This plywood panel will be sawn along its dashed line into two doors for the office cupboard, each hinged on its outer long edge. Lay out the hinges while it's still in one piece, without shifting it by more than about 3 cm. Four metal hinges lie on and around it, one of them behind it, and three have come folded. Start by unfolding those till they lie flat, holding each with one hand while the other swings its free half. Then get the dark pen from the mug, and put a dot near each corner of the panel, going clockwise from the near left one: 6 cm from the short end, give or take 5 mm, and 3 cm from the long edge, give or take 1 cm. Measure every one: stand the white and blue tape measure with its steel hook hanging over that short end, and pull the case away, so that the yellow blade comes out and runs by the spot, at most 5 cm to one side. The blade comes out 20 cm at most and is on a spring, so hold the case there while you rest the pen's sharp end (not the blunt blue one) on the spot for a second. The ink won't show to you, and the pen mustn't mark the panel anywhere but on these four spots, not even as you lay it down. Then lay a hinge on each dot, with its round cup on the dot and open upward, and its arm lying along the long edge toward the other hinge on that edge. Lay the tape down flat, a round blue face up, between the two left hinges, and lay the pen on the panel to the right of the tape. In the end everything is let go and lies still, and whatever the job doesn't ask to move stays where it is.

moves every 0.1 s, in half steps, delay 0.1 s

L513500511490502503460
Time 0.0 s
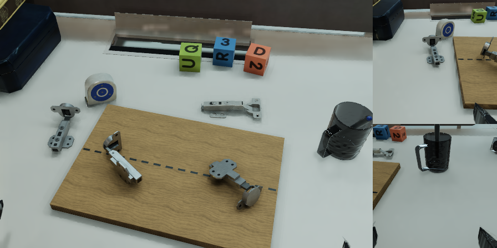C547 R564627312511527596599499488088 L420623332519523596598500481088

L527500523481504506460
L550490549467510514460
L568482567458512517475
L583484579448516524487
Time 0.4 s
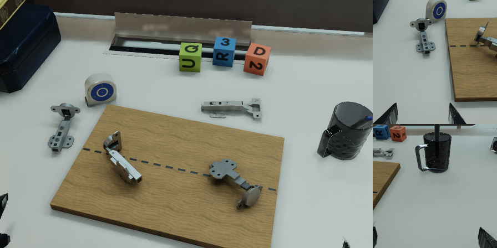C547 R564627312511527596599499488088 L429625339523547585596503472034

L585492579443518528500
L576504566443518530500
L566508553447518530500
L568508553444524538500
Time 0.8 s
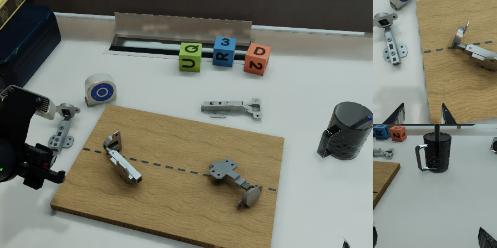C547 R564627312511527596599499488088 L445623354521577560591507459031

L577504558440528543500
L576504554441532545500
L568506547441532547500
L541506526454524539500
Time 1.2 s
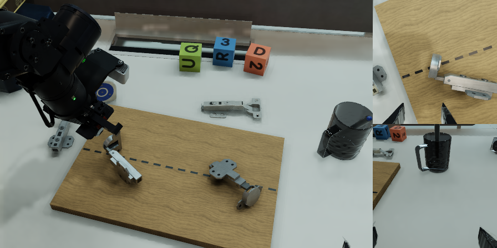C547 R564627312511527596599499488088 L463623370507596527579511440031

L521504506465518530500
L501496492480510518500
L491498487489506509500
L489496489494502505500
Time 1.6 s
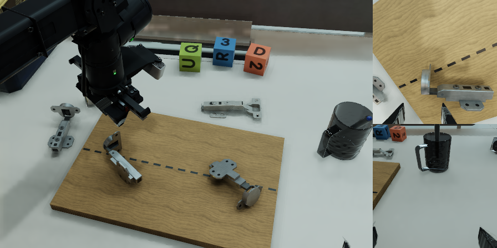C547 R564627312511527596599499488088 L466624371497599513573511432031

L493496495
L495498494
L493498495
L496498496
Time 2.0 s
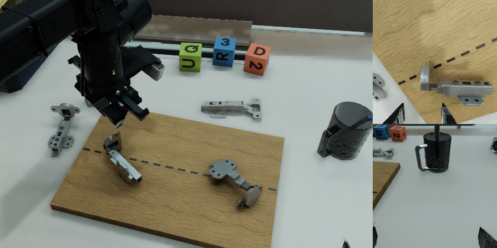C547 R564627312511527596599499488088 L466624371496599512572511432031

L498498498
hold
hold
hold
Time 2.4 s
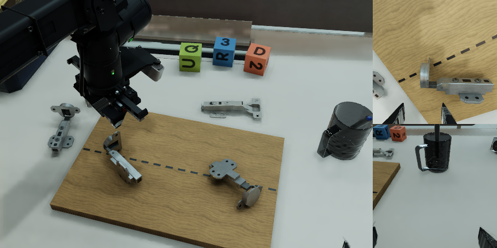C547 R564627312511527596599499488088 L466624371496599512572511432031

L500516502496502504500
L498534504493502507500
L496554504491502509500
L496560504491504507500
L497554506494502505500
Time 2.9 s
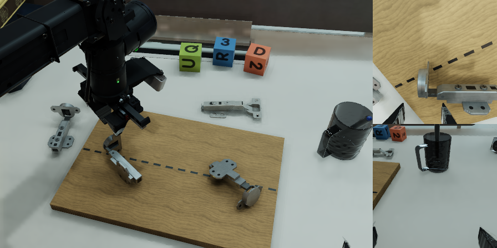C547 R564627312511527596599499488088 L466631371492599508571511430031

L497550506
L499534506
L501522506
L503506506
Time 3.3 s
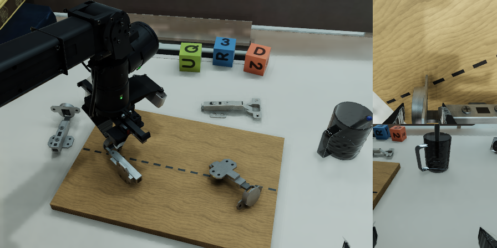C547 R564627312511527596599499488088 L465640372490599505570511430031

hold
L500498502502500498470
L500498502502500498470
L502498500502500498483
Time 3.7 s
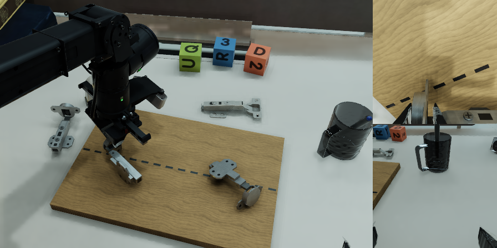C547 R564627312511527596599499488088 L465640372490599506570511430014

L502496500502500500490
L502496500502500500490
L500496500500500500490
R485496510498490500460 L500482502502500500490
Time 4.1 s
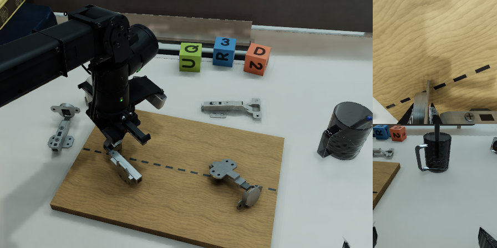C547 R564627312511527596599499488088 L465640372490599506570511430011

R468492520494482503460 L500468500
R434474542492462505466 L509452495511500491490
R410458560493450507485 L521444488518500484490
R389452571493438509495 L553446484534502466490
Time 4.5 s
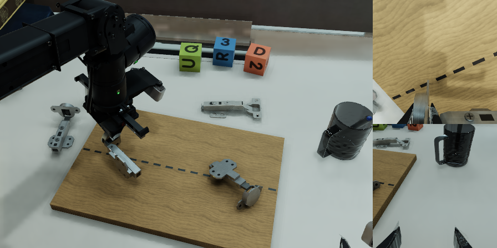C547 R556627317496536593600501504043 L465634372493599510570512430011

R383450573493436511500 L576456481547504453490
R381452572493436511500 L595464481554506440490
R383456569493436513500 L603460487559508433490
R409464552495450511500 L596460493555508436490
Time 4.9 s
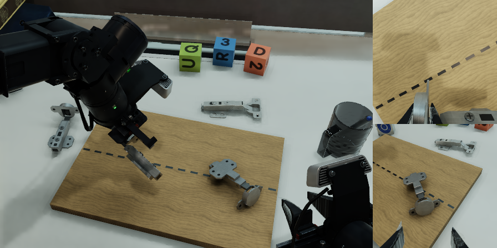C547 R532620332454544577588512546041 L478627365524588540571512431011

R432472536497462508500 L590458494549508438490
R460482519499476506500 L592462492547510436490
R477490509498486504500 L597464485549514430490
R488494501500494502500 L599456481548518428490
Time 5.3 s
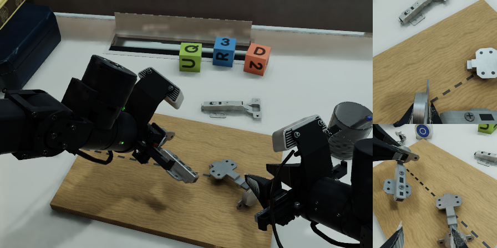C547 R524618337439543567578517560041 L492624361554560559570506429011

R494494501 L594444479550518426490
R496494500 L575444488540514439490
R498494502 L553454488529512455490
R498494502 L530464497517506474490
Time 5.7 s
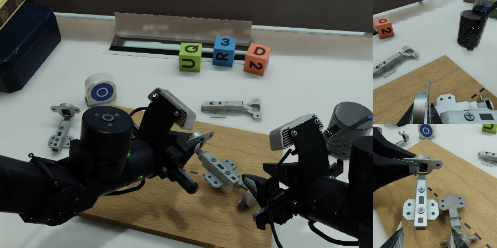C547 R523617337439543566578518561041 L505619358574524563565500424011

R498494500 L514478498508504485490
R500496500 L508488497503502492490
L506492499503502494490
L506494499
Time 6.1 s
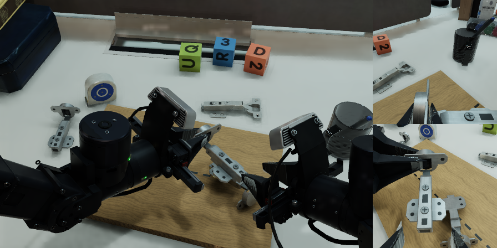C547 R523617337438543566577518561041 L506617358575519563565500424011

L506494499
L506494497
L504496498
hold
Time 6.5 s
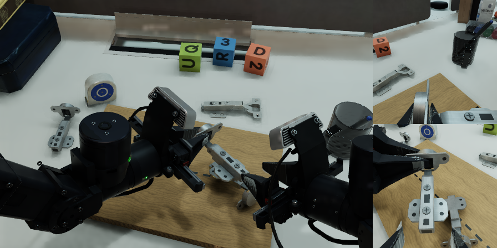C547 R523617337438543566577517561041 L507616357576517563564499423011

hold
hold
hold
R487506511502498500500
R476512523504498500500
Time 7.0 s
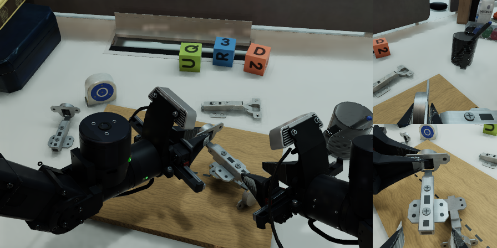C547 R522617337438542566577517561041 L507616357576517563564499423011

R473518529
R477518533504502498500
R481514530
R483514526
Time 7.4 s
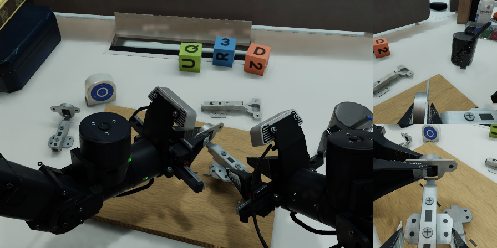C547 R517620343437541565576515564041 L507616357576517563564499423011

R488514519
R492516515
R497508510
R501498506
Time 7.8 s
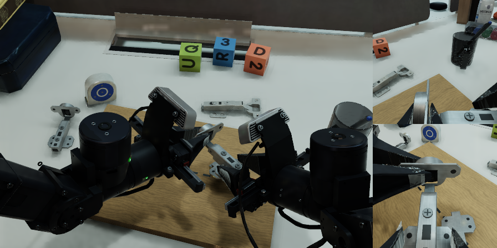C547 R514622345437541566576514564041 L507616357576517563564499423011

R502498504500504500460
R504502502498504500460
R504504502498504500475
R504504502498504500485
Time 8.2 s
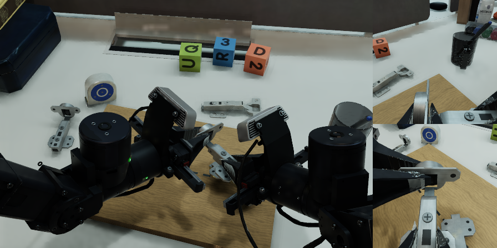C547 R514622346437541566576514564016 L507616357576517563564499423011

R504504500498504500485
R504504502498504500485
R504504502 L498500502485498490490
R502502500 L496502504471496477490
R502502500 L495504507451492461490
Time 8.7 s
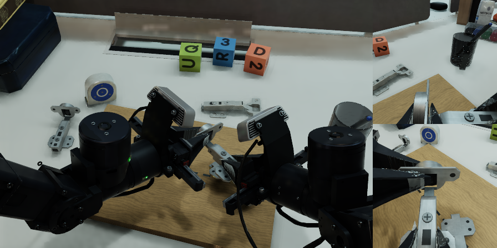C547 R514622346437541566576514563016 L507616358576517563565490424011

L493506509440490450490
L491506509434488445490
L491508509432488445490
L493508507432486445490
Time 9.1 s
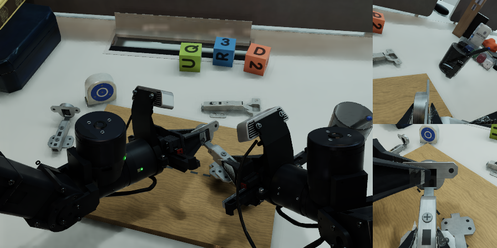C547 R514622346438541567577515563016 L505618359577517562561450438011

L495510507432486445490
L494510505431486443490
L494510505431486443490
L496510502433486443490
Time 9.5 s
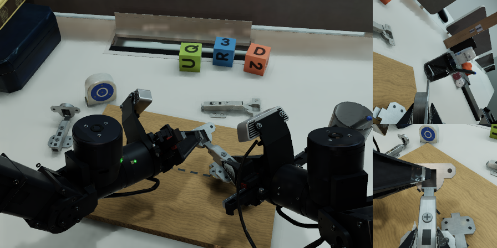C547 R514622345438541566577515563016 L504621360577518561541413473011

L498510502434486445490
L498508500447488456490
L498504500460490468490
L500500502480494482490
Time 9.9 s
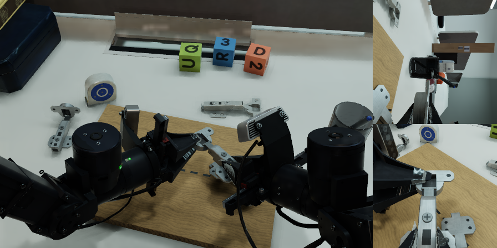C547 R514622345438541566577515563016 L504623360578517560514401509011

L500498502491496493490
L500496502495498494490
L498494502497498494490
L498494504497498494490
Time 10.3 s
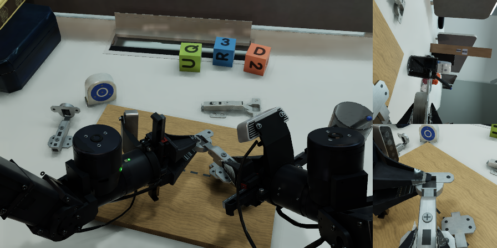C547 R514622345438541566577515563016 L504624359578517560511402514011

L498494504498496496490
L498494504
L500494502
L500494502
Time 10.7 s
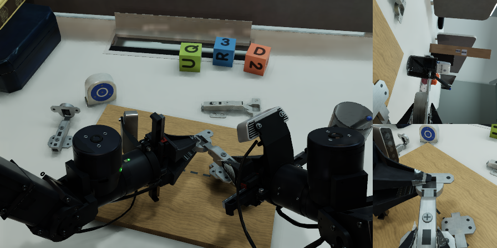C547 R514622345438541566577515563016 L504624359578517560509402516011

L500494502
L500494502
L500496502
L500496502
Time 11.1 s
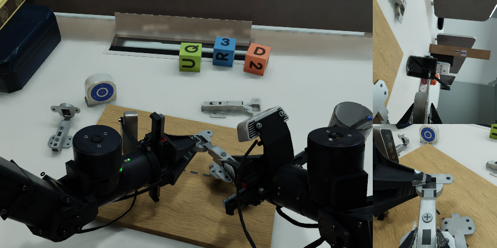C547 R514622346438541567577514563016 L504624360578517561509402516011

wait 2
L500498502500500500522
L500498500500500500522
R500504498 L500500498502502502517
R498504498 L498514496
L498514496
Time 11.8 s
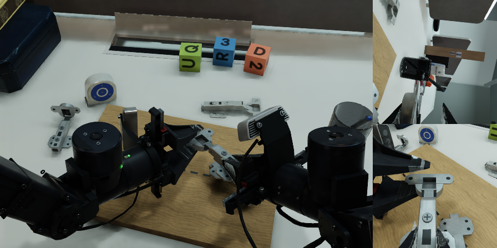C547 R515622346438541567577514562016 L504621360577515562506401516032

L500514496
L500512496
L500510498
L500506498
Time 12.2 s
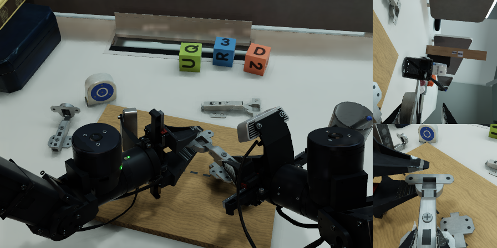C547 R515622346438541567577515562016 L504622360578515561508401515032

L493494495500500500500
L489486491502500498500
R504486498502502500490 L470482479
R508476495504504500490 L454484469502500500500
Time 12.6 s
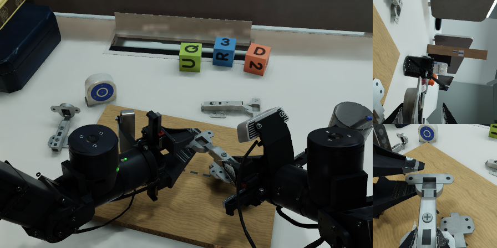C547 R515622345438541567577515562016 L502622358578516561508401515032

R527466485502522496490 L435490477506494513508
R545466475497540492490 L424496488511490527508
R580492457497568488490 L400514519517484559505
R607522446496590486490 L380532542519482584500
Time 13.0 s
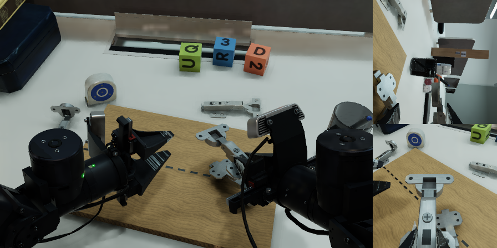C547 R521616340455542579589510545016 L487620355572523565522403509039

R611564447498592486490 L377542550515484595500
R602584456502586486490 L386544545508492594500
R585596464509570489490 L392546538502500590500
R573590472517560492490 L390548538496504589500
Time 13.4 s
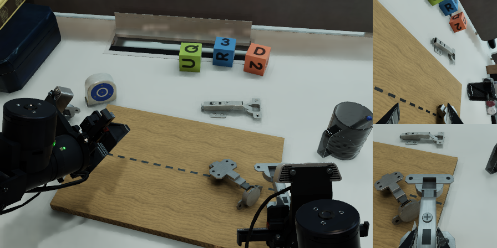C547 R538633330504547588600499497016 L466626365546551573570429505040

R553574484520544498490 L389542536490508588500
R535558492520532500490 L389536536487512586500
R518532502516520502490 L393534532483518580500
R511516505512512503490 L397532530478520575500
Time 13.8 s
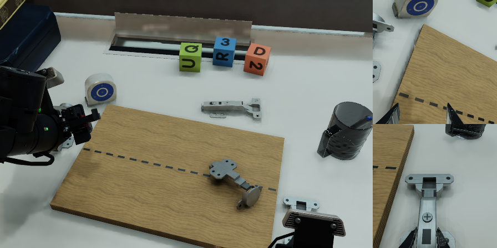C547 R545648327522541589597496478016 L446631373519572567596472502040

R508508503508506501490 L420524519480516557500
R508508499 L443518510482512540500
R508506495 L470510501490508521500
R506504495 L488506497495504511500
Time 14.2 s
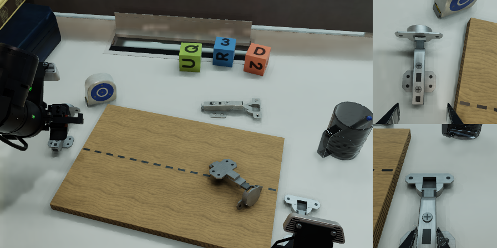C547 R545649328522537590597500476016 L435634377505581559600498494040

R508504495 L494502497
R508504495 L494502499
R508504495 L496502498
R508504495 L496500498
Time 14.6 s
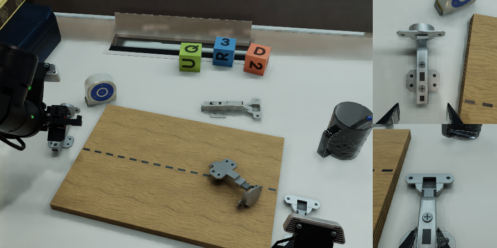C547 R545649328522537590597500476016 L435635376504581558600500494040

R508504495
R506504495
R504504498
R504504498
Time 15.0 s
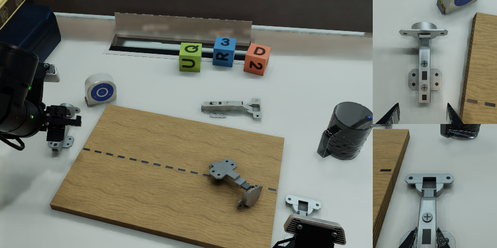C547 R545649328523537590597499475016 L434634376503581558600501494040

R502504498
R502504498
R502504498
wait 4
R500502498498500500525 L500518504
R500502498498500500525 L499534510
R498498502500500502520 L502552516
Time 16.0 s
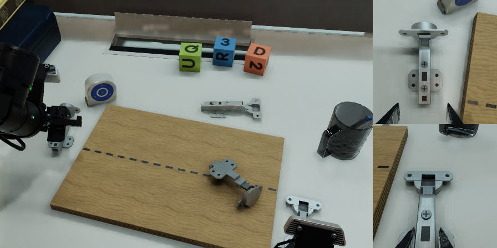C547 R547650326526538589596496473037 L435637377503582558600501494040

R489494507503496506500 L500558520
R489492505503496506500 L502552518
R494490501 L502542516
R497480494 L503532512
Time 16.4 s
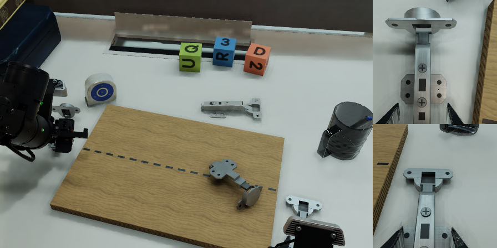C547 R545650327524539589597497476040 L434646380502582557600501495040

R497474490 L501528508500502500500
R496464480 L501512506
R499456472 L502498504502502500500
R503464473500506498500 L502496502
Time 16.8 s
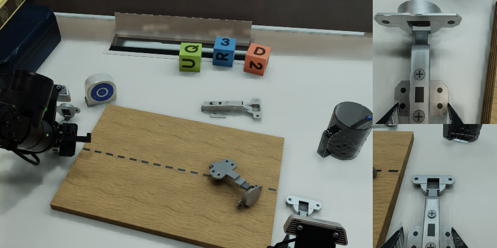C547 R543643324521538590597499477040 L435650381502582557600501495040

R506476481500506496500
R505488491500506498500 L500496500502502498460
R504490500502506500500 L500496500502502498460
R504492502504504502500 L502498500502502500475
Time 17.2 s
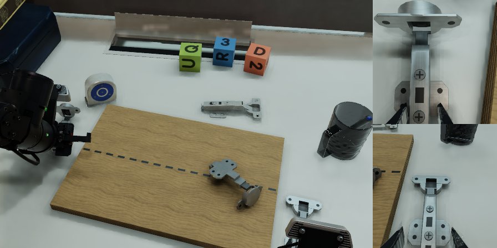C547 R544642321523540589597497477040 L434650381502582557600501495016

R504490504504504502500 L502498500502502500485
R502488504506504501500 L502496502500502500485
R502490504504504502500 L500498502500500500485
R487484513504498504490 L502478502502500498490
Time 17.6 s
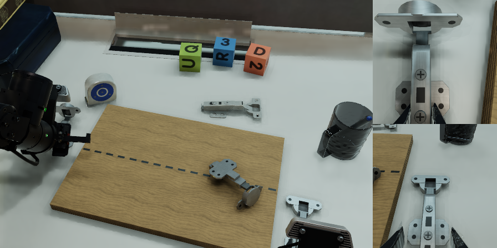C547 R544641321524539589597497476040 L435650381502582557600501494016

R470480521503490506490 L502460504506500497490
R434470540501472508494 L514436496504508498490
R407462555501458510500 L523426487500518498490
R388454565503450510500 L544420463494538497490
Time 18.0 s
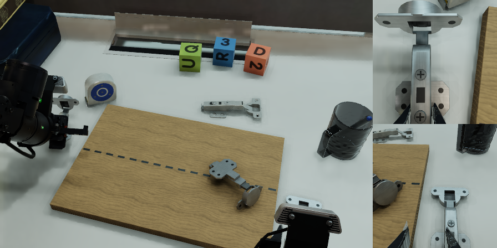C547 R534636328509539592599503489030 L436640380506581559600500490016

R381448568507446507500 L562418445490554497490
R388450563511450505500 L572430440489558495490
R400454555513454505500 L570444442491558495490
R396450558517452504500 L575464433489564493490
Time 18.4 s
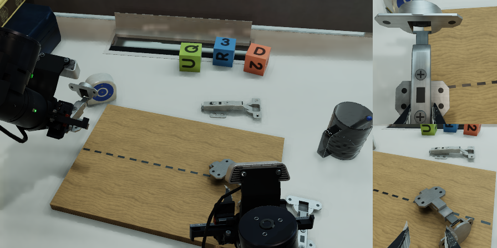C547 R514628340480535592598507518030 L448627371527583549591495459016

R386442565521446504500 L584472426489572491490
R384440565527446503500 L581480431493568489490
R388440561528448503500 L572482440495558489490
R414454542524460501500 L546488463497538492490
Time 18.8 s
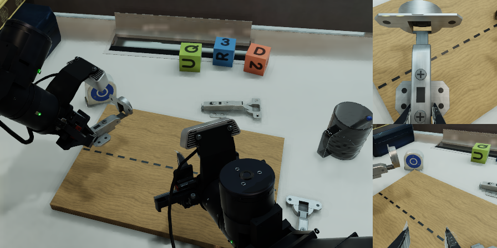C547 R496620351455524586589506545030 L461623360545583532570489430016

R439462527518472500500 L526490481499522494490
R469478511510484501500 L511498491498510496490
R486486504506492501500 L508500495
R494494501 L506500497
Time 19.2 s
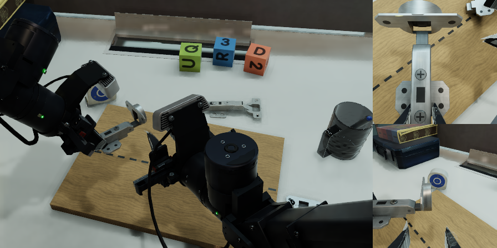C547 R487616356443517580582502558030 L465622356551582526560488421016

R496492500 L506500497
R496490500 L506498497
R496490498 L506498497
R496492498 L506500499
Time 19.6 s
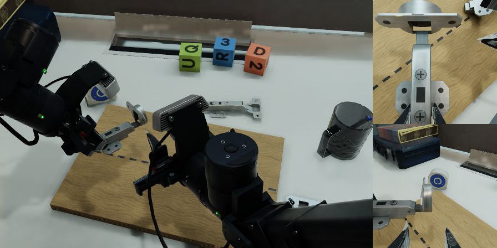C547 R486615356442517580581501558030 L465621356552582525560486421016

R498494500 L502500500
hold
hold
hold
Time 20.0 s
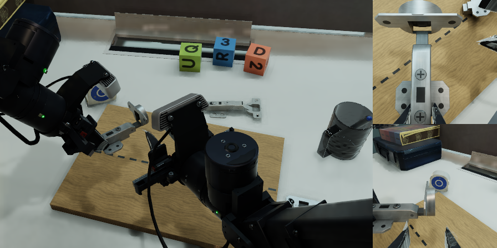C547 R486615356442516580581501559030 L466622356552582524559486421016

hold
R491500513
R485500526
R480508534
R478514535
R479514528
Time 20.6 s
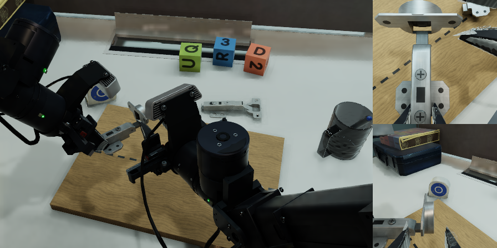C547 R482614362442514580581501559030 L465622356552582524559486421016

R483514524
R486518518
R490522515
R495514509
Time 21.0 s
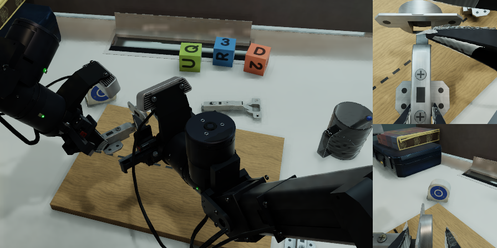C547 R480616366442515580581501559030 L465622356552582524559486421016

R498502502
R500500500498500500470
R502502500498500500470
R500502500498500500484
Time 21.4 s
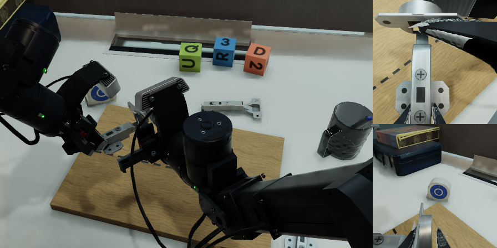C547 R479616366441515579580501559011 L465622356552582524559486421016

R500500500500500500490
R502502500500500498490
R502500500500500498490
R504502502488502515490
R506504503477504531490
R509508505463508550490
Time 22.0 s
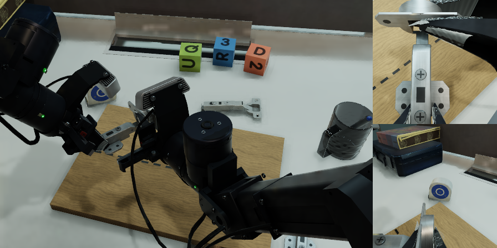C547 R479616367441515579581507559011 L466621356552582524559486421016

R511510505455510561490
R511512505449510570490
R509514505448510572490
R508516503448510572490
